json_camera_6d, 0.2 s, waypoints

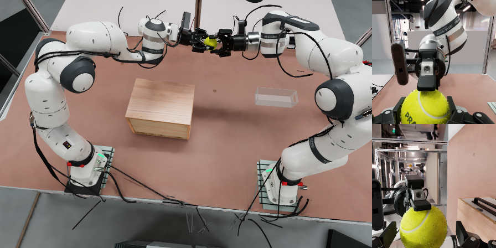R 116 -390 1017, -98 -2 19, 16 46 88, 89. L 131 -393 1012, 98 17 13, -10 89 -44, 65. Camera 1166, 2 -44 -90
{"right": {"position": [0.116, -0.390, 1.017], "rotation": [0.099, -0.890, 0.446, 0.158, 0.456, 0.876], "gripper": 0.089}, "left": {"position": [0.131, -0.393, 1.012], "rotation": [0.193, -0.421, -0.886, -0.099, 0.890, -0.445], "gripper": 0.065}}

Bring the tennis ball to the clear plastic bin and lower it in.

{"right": {"position": [0.112, -0.395, 1.018], "rotation": [0.099, -0.892, 0.442, 0.154, 0.452, 0.878], "gripper": 0.089}, "left": {"position": [0.131, -0.393, 1.012], "rotation": [0.193, -0.422, -0.886, -0.100, 0.890, -0.445], "gripper": 0.025}}
